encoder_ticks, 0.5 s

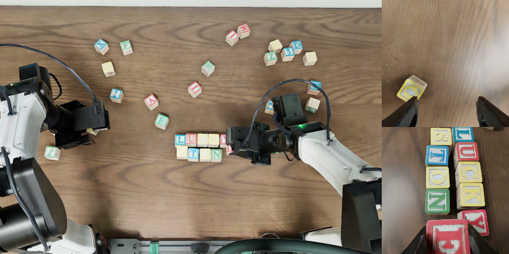R joints 10 90 42 -26 -41 -75, 260 -89 75, 8 67 -74, 100 -2 9, 30. L joints 17 97 68 -63 20 97, 289 280 108, 5 -33 -94, -98 -18 1, 49. Camera 24 36 911, 33 -2 -94, 0 -100 2
2166,3076,2527,1751,1587,1199,30,2242,3156,2820,1326,2274,3154,49

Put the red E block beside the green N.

2161,3076,2515,1745,1555,1182,23,2242,3156,2820,1326,2274,3154,50
